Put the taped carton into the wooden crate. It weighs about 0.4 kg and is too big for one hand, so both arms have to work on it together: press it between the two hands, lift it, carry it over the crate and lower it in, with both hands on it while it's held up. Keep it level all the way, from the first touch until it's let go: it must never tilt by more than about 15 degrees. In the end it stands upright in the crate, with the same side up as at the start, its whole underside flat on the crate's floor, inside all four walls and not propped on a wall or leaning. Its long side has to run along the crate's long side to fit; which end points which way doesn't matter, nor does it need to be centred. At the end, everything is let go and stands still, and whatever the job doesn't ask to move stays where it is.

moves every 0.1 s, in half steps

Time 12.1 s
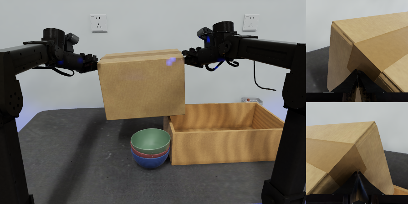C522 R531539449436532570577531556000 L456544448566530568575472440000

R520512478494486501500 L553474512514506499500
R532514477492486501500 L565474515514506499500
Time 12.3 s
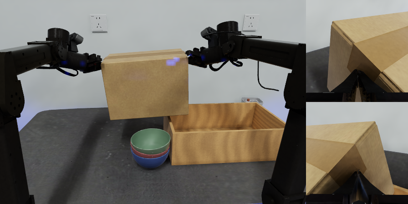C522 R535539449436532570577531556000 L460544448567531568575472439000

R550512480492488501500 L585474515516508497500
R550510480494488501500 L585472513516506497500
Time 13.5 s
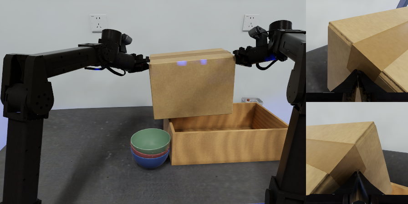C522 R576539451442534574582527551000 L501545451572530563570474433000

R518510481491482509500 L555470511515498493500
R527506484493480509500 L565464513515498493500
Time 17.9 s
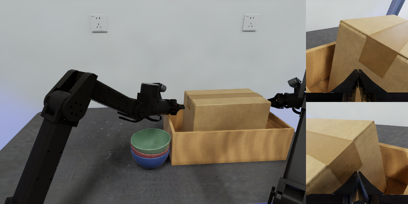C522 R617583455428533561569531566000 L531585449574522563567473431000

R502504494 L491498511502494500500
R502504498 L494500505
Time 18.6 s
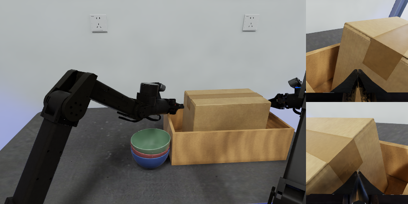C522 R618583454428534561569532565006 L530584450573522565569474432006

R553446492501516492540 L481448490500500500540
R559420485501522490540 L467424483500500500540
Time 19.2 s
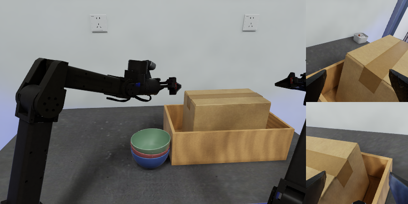C522 R630561449445539573583524550086 L521562446572520567569474433086

R504478496500506498500 L497492492
L502510496
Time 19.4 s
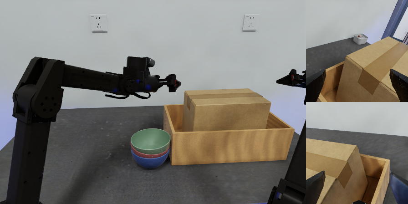C522 R631560449446540574584523549087 L520560446572521566570474433087

L502510496
L502508496
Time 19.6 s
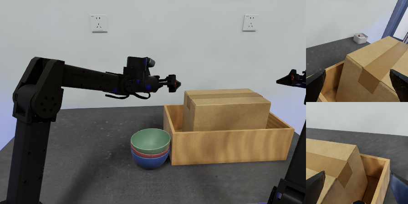C522 R631560449446540574584524548087 L521561446572521566570474433087

L502508496
L502506498
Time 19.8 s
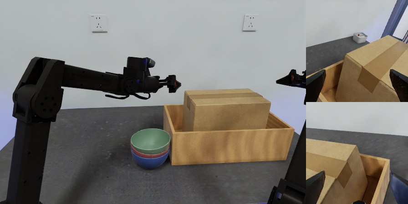C522 R631560449446540574584524548087 L521561445572522566569474433087

L502504498
hold
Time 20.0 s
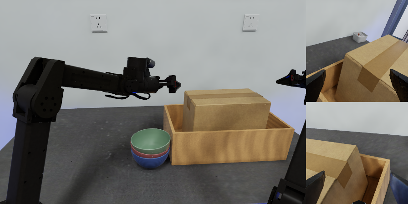C522 R631560449446540574584524548087 L521561445572522566569474433087

hold
hold
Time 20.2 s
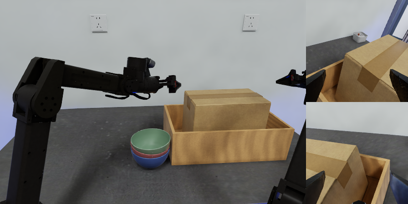C522 R631560449446540574584524548087 L521561445572522566569474433087

hold
hold
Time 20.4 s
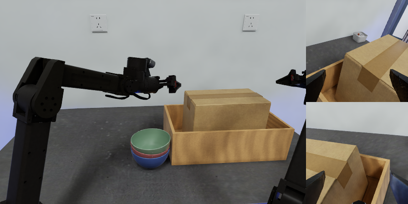C522 R631560449446540574584524548087 L521561445572522566569474433087

hold
hold
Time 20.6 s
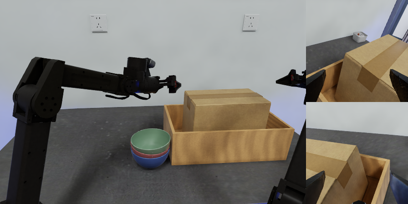C522 R631560449446540574584524549087 L521561445572522566569474433087

hold
hold
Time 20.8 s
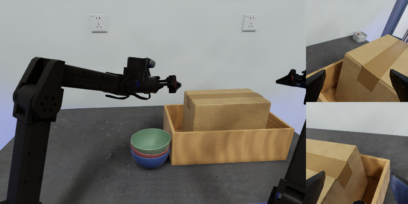C522 R631560449446540574584523549087 L521561445572522566569474433087

hold
hold
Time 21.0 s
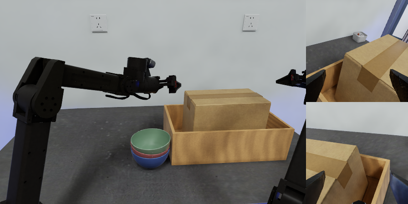C522 R631560449446540574584523549087 L521561445572522566569474433087

done
